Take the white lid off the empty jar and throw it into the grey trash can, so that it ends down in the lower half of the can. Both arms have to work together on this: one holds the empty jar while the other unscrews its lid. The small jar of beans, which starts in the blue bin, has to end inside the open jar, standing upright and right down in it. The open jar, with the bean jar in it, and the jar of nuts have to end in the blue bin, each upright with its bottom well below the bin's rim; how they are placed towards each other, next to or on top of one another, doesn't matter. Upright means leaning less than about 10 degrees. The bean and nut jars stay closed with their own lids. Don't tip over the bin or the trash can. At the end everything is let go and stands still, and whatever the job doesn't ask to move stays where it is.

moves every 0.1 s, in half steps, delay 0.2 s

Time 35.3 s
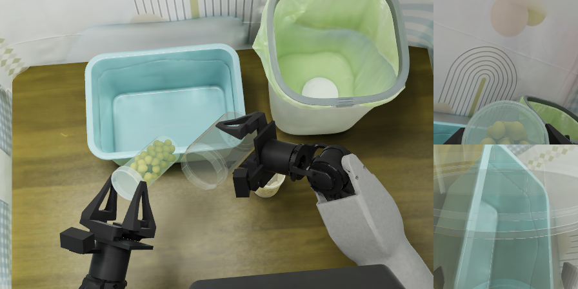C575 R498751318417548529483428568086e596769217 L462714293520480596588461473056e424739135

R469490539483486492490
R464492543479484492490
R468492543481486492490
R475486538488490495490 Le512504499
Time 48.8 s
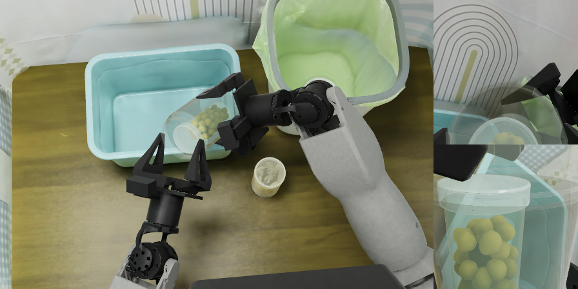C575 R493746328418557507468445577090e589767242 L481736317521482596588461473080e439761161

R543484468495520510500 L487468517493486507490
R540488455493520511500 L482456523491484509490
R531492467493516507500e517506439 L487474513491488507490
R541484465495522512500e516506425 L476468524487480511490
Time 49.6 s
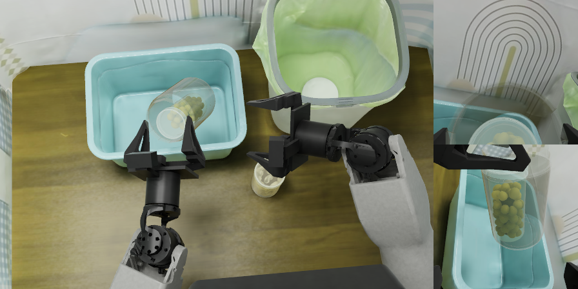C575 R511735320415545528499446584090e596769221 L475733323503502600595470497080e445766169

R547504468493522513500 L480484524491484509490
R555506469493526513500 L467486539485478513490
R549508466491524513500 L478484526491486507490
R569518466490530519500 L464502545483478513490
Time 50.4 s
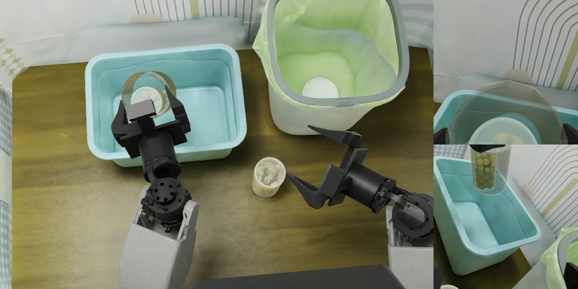C575 R534734309422529556541456580090e588766181 L462736337473529592595495530080e459772193

R630548463487550529500e427440367 L473564534484490499490
R599540468488538523500e446450401 L480578526484496497490
R568534474491526515500e467464435 L476588524482496496490
R525520486494510505500 L478588524484498495490
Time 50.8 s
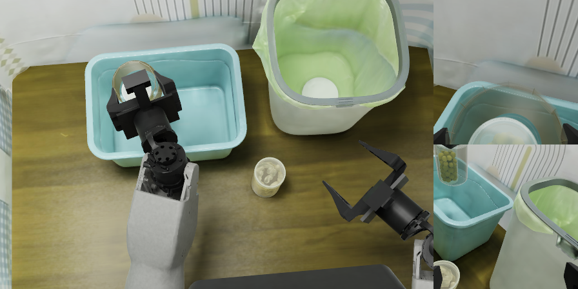C575 R554739304435521573567469568090e579759162 L457748346464541584592502538080e467773204

R502508496 L480586526485498493490
L478584526483498492490
Re517494493 L478578526485496493490
R500504498e519494494 L484560521490498495490
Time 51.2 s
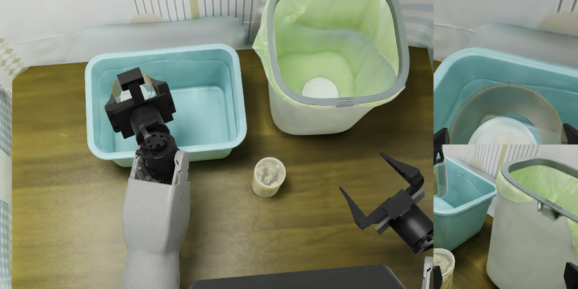C575 R560742302441520578574474563090e576755154 L453767351466553577592503538080e467773206

R500506496 L491548515494498497490e477500512
R500508496 L493536507e472500504
R500506498 L490526503
R500504498 L486514501
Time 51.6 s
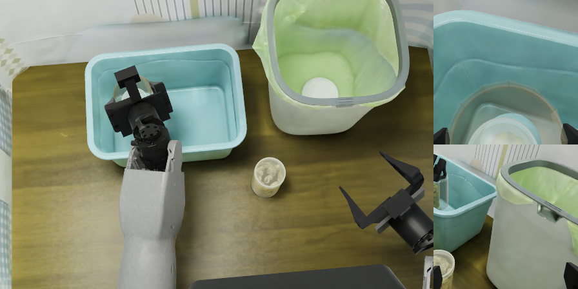C575 R560742302440520578574474563090e578755154 L451780354469561573592502538080e466773209

R500504498 L492514497
R500506498 L494510497
R500506498 L494510496
L494510496
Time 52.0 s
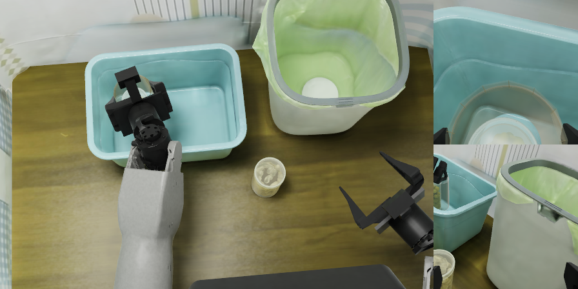C575 R560742302440520578574474563090e578755154 L451781355468559574592501539080e464773209

L494510496
L494508497
L494508497
L496506498
L494506497
L496506496
L496506498
L496506498
L496506496
L496506496
L496506496
L496506498
L496506498
R498498504e500500500 L496506496
R491494509502502504500e508502505 L496506498
R482490519501504508500e515506511 L496506498
R474488526499504512500e527510518 L496506496
R467486531499504514500e536512527 L496506496
R461486535497504514500e543514534 L496506498
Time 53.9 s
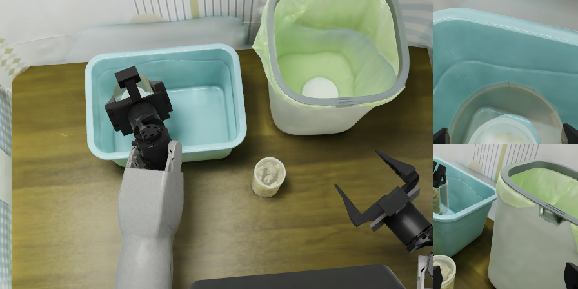C575 R557741304441518579576477561090e580755155 L451781355468559574592502539080e463773209

R455492534495504514500e547514538 L496506498
R449496532493504513500e553514543 L496506496
R447506528489504511500e556512545 L496504496
R446516523485504509500e560510547 L496506498
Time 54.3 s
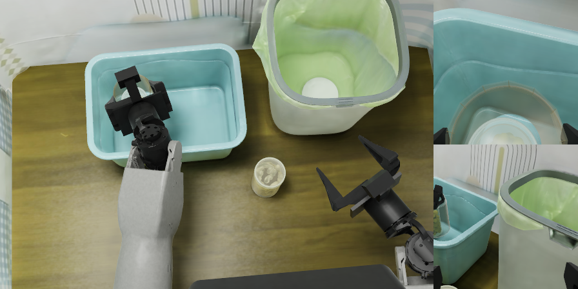C575 R549740310443515581580487559090e588757161 L451781355468559574592502539080e463773209

R448524518482504504500e562508549 L496506498
R449534510480504500500e562504551 L498504498
R454540502480502496500e560502549 L498504496
R458548494481502492500e558498547 L496504498
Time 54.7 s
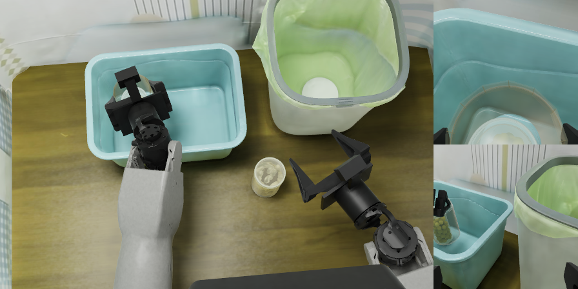C575 R538744314445521581583499556090e599759169 L451781355468559574592502539080e463773209

R467550489481502488500e556496545 L496506498
R471550484481500486500e553494543 L496504498
R481548484483500487500e547494540 L498504496
R487544485487500487500e539492533 L496504496
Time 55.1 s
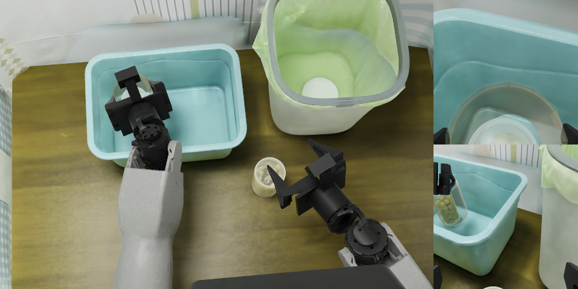C575 R529754312449535578584503554090e610758177 L450781355468559574592502539080e463773209

R493538485489500487500e532494527 L498504498
R497528488491500489500e524494520 L498504498
R501514494497500494500e515496515 L496504498
Re507498507 L498504498
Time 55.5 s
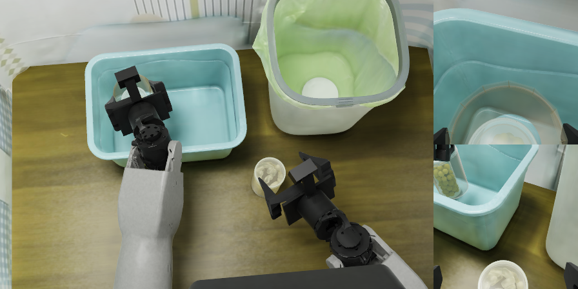C575 R527762308453547574585501553090e617757183 L450781355468559574592502539080e463773209

L498504498
L496504498
L496504496
L498504496
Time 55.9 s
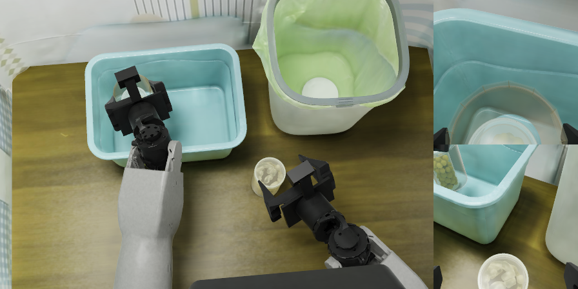C575 R527764307453549574584500554090e618756184 L450781355468559574592502539080e463773209

L498504498
L498504498
L498504498
L498504498
L498504496
L498504498
L498504498
L498504496
L498504496
R498506502498500500500 L498504498498500500514
R498512502496500498500 L498504498498500500508
R498526504492500495494 L496504498498500502507
R497534506490500495494
R495546508489502493500e500508526 L500486498
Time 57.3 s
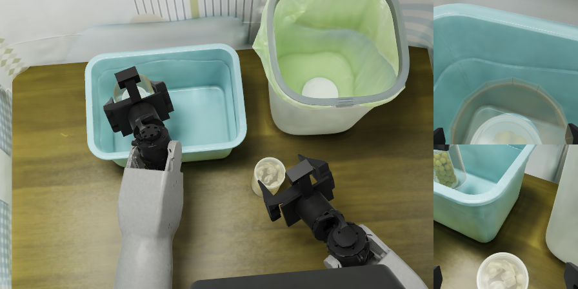C575 R527765308454551573584500554089e618757185 L450782355468559574592502539087e463773209

R495554508487502491500e501508530 L502478496502500500500
R495550508487498491500 L505452492506500501500e492500497
R503542510491500493500 L507432491510500503500e492500495
R499526508494500496500 L507404489517500508500
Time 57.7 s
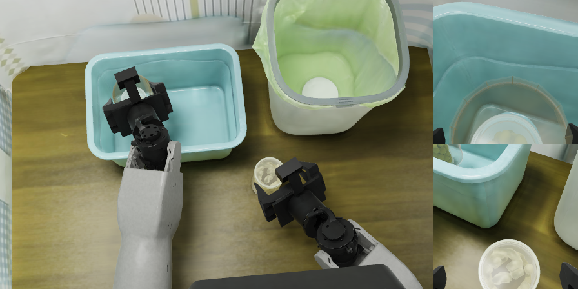C575 R525775308457559568585501553083e617758189 L450781354467560573592503539087e463773209

R498518504494500497500e510500521 L509392485523500510500
R496508500e516496521 L514384477529502511500
L512382473533502511500
R508498505 L495400467529500511500e489500465
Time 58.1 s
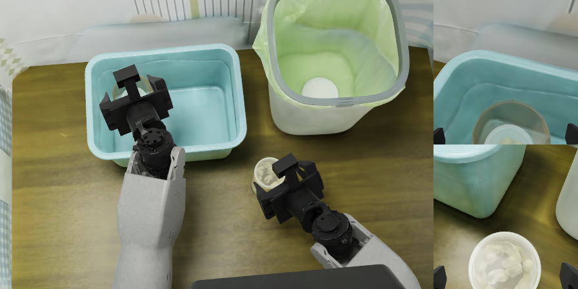C575 R524780309458563565585501553083e617759192 L451764352464549579592503540087e461773206

L483420464523502510500e489500461
Re523492518 L454450452516502505500
Re528490522 L434470444510504501500
R504498502 L405490436
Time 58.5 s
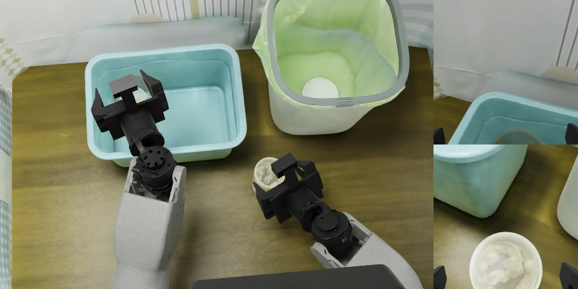C575 R525780309459563565585501553083e619759194 L449746346462531587592503539087e457772199

R506498504 L405498434504504500500
L417502437502506500500
Re518492520 L425502441
Re524490524 L451500460502504500500
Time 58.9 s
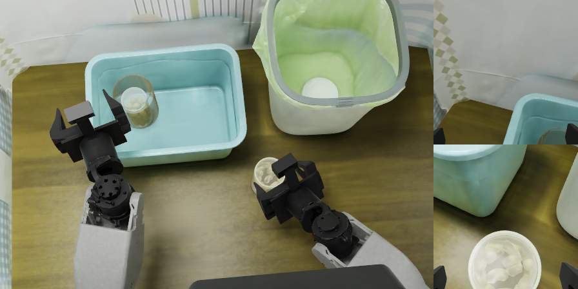C575 R525780309458564565585501553083e622757197 L431744334463528588592502538087e447770186

R502498502 L472498474
R504498504 L495496490
L502492496
L506490501
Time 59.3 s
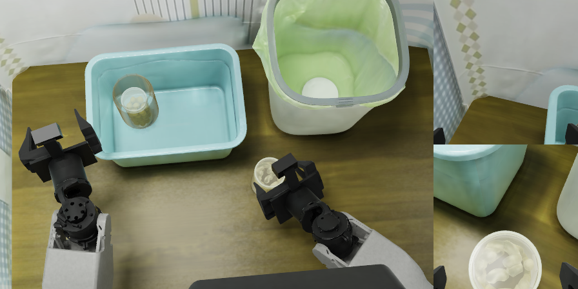C575 R525780309458564565585501553083e625756200 L420746327464528589593502537087e439767176

L506490501
L506490503
L506490503
L502492500
L502494500
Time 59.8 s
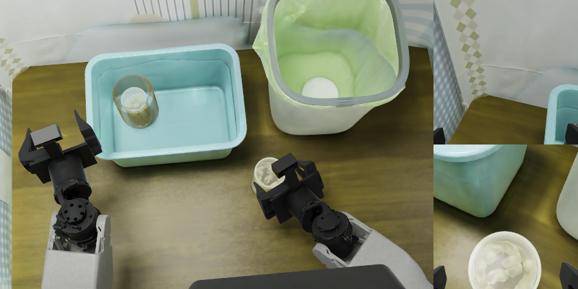C575 R525780309458564565585501553083e625756199 L420746327464528589593502537087e439767176

L504492500
L504492502
L504494500
L502494500
L502494500
L504494502
L504494502
L504494500
L502494500
Re480508480 L502494500
Re459518460 L502494500
Re442522447 L504494500
R491506489e438522447 L504494500
R493506489e446516453 L504494500
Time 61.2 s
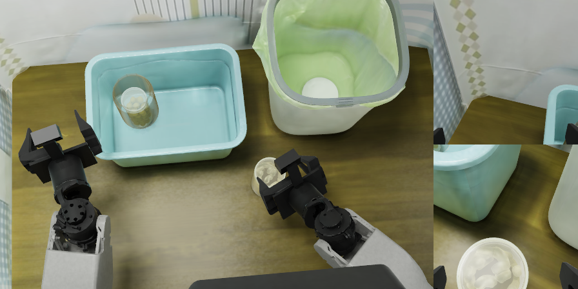C575 R527779311459563567585499553083e621758196 L421745327464528589593502537087e439767176

R497504494 L502494502
R498502496 L502494502
L502496500
L502496500
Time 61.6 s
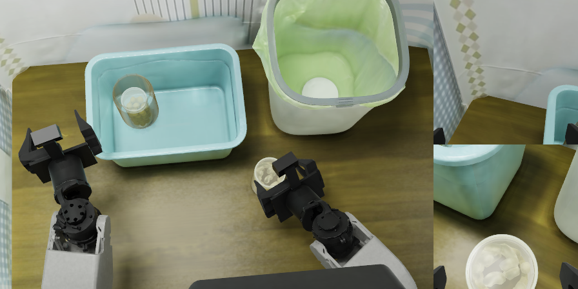C575 R525780310459563566585500553083e612761189 L421745327464528589593502537087e439767176

L502496500
L504496500
L502496500
L502496502
L502496502
L502496500
L502496500
hold
L502498500
R498506502
R498512504
R496522506498500498500 L502496502
R495528510e512500523 L502496502
R493532513498500498500e513502531
R497532516
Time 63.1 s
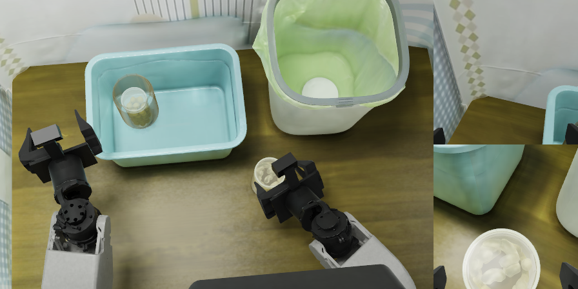C575 R526783310459564565585500553083e612761189 L421745327464528589593502537087e439767176

R503526516498502496500
R499518510
R497508506500500500465e516496521
R498502504500500500465e522494522
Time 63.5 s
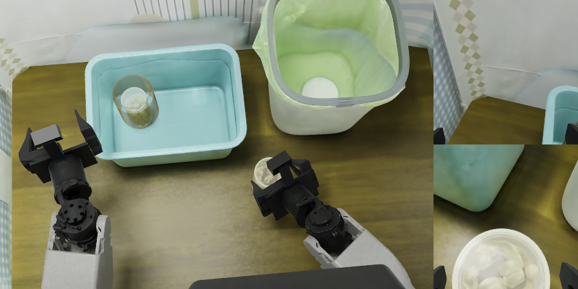C575 R524789312460566563585500553083e614761194 L421745327464528589593502537087e439767176

R502498504502500498478
R504500504502500498483
R504490504502500500483
R506480504502502500483e521492518
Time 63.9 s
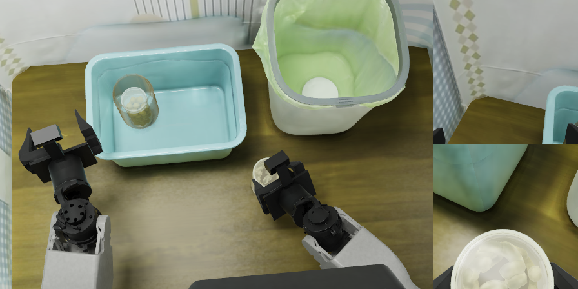C575 R523790312459566563584501554066e616761196 L421745327464528589593502537087e439767176

R502466502504500500490e526490520
R503444508508500501490
R499444508508500503490
R497456508506500504490e519492518
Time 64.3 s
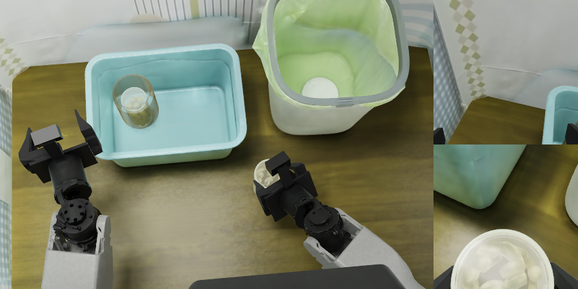C575 R524789311460567562585501553066e618760198 L421745327464528589593502537087e439767176

R498478504e517492517
R503484508
R501488508
R497488506
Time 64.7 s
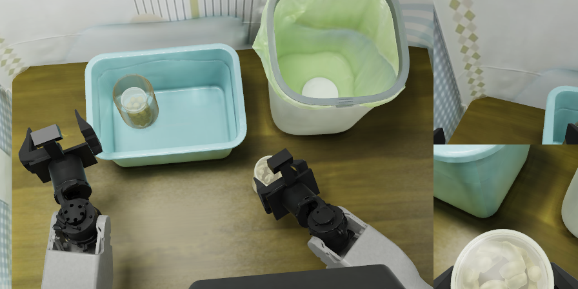C575 R524782311458565563584501554066e621759200 L421745327464528589593502537087e439767176

R497490506
R497488506
R497488506
R497488506
R499488506
R499488506
R499492506
R499492506
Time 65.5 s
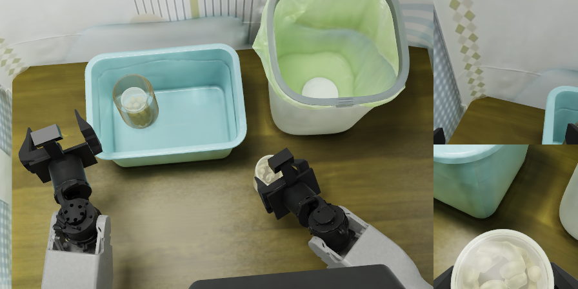C575 R524782311458565564584501554066e621759200 L421745327464528589593502537087e439767176

R499492506
R499494506
R500494504
R500494504
R500494504
R500494504
R500494504
R500494504
R500496502
R500496502
hold
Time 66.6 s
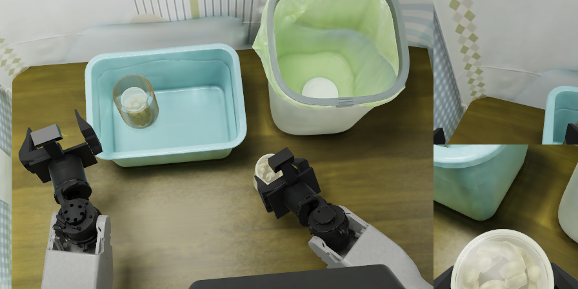C575 R524781312458564564584501554066e621759200 L421745327464528589593502537087e439767176

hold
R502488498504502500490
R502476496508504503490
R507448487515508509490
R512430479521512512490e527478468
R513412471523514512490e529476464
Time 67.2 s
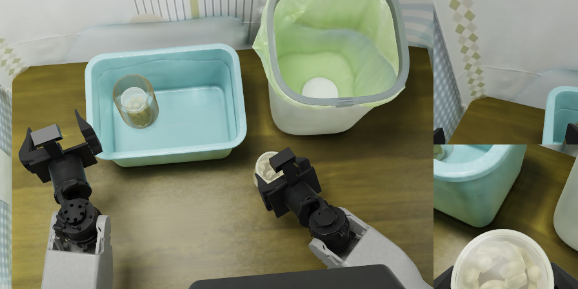C575 R524777312459560568586500552066e622758199 L421745327464528589593501537087e439767176

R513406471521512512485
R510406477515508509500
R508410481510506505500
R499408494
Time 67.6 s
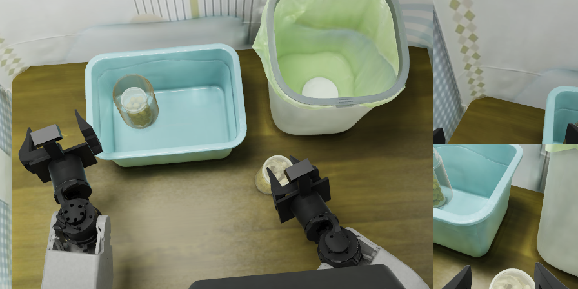C575 R526757308461544581590500543047e624755194 L421745327464528589593501537087e439767176

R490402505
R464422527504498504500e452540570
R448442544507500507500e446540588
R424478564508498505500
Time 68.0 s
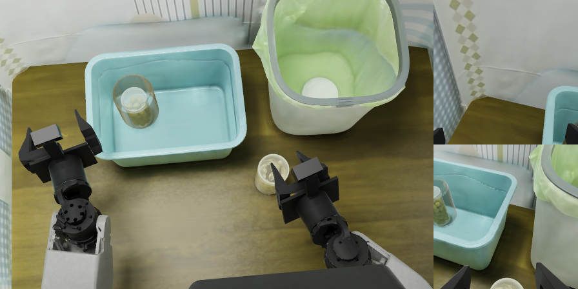C575 R526739308463540584591499541047e620758196 L421745327464528589593501537087e439767176

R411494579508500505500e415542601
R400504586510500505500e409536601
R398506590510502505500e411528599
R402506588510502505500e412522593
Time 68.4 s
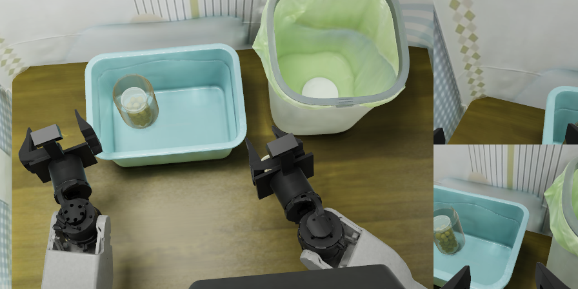C575 R513734318461534585591500541047e608765212 L421745327464528589593501537087e439767176

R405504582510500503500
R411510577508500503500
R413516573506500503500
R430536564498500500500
